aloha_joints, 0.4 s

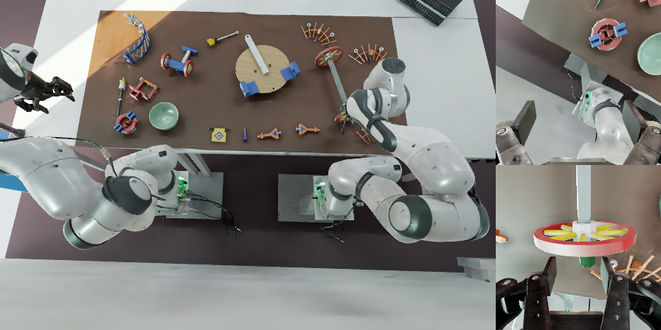R joints 7 -48 -13 -167 -14 120 -7, 292 -440 126, 1 -5 -100, 23 -97 5, 51. L joints 19 -50 19 -129 13 82 7, 168 651 367, 1 -1 -100, 51 -86 1, 88. Camera -219 11 1142, 25 1 -97, 3 -100 0
[0.326, -0.872, 0.334, -2.254, 0.225, 1.439, 0.122, 1.00, 0.114, -0.841, -0.219, -2.912, -0.251, 2.099, -0.124, 0.57]

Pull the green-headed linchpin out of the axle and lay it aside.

[0.326, -0.872, 0.334, -2.254, 0.225, 1.439, 0.122, 1.00, 0.095, -0.802, -0.251, -2.939, -0.277, 2.162, -0.160, 0.57]
